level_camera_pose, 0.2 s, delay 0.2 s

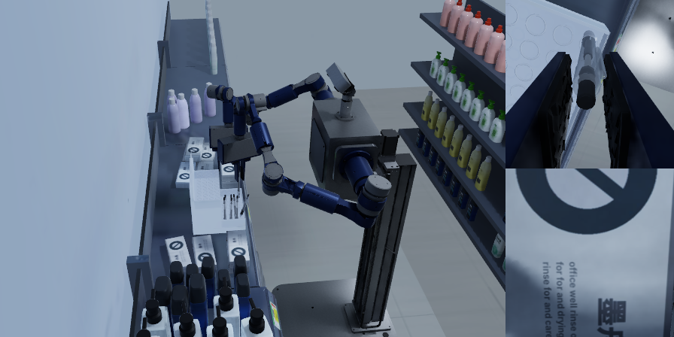R -98 1174 1725, 0 97 -26, -99 -3 -10, 75. L -50 1099 1551, -2 100 1, 90 2 44, 14. Camera 1227, 0 56 83, 100 0 0
R476793681500597474401497490075 L488775638498600501590502544014

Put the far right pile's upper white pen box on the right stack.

R476790682500597474401497490080 L488772638498600501590501544024
